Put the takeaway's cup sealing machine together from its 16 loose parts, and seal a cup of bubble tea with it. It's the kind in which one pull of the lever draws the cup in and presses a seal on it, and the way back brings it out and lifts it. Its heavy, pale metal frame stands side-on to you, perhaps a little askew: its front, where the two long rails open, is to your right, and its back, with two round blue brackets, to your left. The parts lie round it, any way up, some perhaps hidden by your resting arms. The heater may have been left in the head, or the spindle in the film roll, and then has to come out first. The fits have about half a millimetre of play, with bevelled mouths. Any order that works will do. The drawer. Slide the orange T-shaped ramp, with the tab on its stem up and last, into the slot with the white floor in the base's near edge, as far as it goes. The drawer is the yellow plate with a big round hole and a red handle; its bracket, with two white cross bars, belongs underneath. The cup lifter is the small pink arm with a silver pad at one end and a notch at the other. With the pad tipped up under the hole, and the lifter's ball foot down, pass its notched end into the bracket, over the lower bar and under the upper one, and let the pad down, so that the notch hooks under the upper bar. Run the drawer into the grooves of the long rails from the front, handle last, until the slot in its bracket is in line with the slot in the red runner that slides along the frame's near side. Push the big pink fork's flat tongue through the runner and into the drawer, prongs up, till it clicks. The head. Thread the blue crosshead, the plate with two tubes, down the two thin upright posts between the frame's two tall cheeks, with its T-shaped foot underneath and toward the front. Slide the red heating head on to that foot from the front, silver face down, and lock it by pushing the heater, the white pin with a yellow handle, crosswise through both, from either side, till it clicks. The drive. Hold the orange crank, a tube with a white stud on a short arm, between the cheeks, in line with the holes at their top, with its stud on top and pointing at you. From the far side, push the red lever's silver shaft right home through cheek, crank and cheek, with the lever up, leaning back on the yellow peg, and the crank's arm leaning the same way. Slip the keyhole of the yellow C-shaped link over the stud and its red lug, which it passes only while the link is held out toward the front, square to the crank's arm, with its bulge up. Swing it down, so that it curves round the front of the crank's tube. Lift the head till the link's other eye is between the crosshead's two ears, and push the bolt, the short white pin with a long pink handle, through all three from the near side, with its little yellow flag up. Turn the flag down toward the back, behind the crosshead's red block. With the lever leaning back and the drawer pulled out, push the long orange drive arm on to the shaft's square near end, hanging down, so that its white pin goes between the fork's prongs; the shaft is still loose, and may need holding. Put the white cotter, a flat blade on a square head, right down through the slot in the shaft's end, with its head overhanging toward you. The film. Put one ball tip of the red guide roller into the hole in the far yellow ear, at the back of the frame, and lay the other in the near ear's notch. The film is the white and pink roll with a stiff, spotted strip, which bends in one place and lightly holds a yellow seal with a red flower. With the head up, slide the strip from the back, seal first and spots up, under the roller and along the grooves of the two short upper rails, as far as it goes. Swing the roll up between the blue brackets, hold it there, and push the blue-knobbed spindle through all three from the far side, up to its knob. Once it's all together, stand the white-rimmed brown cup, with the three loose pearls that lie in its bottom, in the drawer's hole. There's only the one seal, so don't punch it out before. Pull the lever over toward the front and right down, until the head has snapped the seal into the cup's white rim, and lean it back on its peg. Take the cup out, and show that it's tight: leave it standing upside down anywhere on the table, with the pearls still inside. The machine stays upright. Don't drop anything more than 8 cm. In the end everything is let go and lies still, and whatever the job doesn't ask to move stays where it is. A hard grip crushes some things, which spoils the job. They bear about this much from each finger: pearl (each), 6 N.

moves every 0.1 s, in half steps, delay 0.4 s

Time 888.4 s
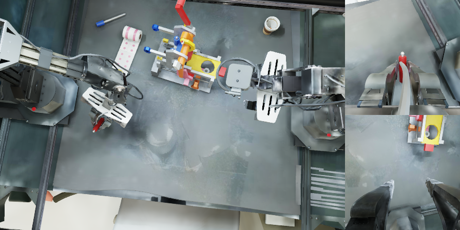C579 R550667300475595519517485597048 L443715283458581460415479548012

R435492537510508503500 L500500502495476513490
R426494542512510503500 L500500502495472515490
R449496533508508501500 L500502502497480510490
R447496531510508503500 L500500502497482512490
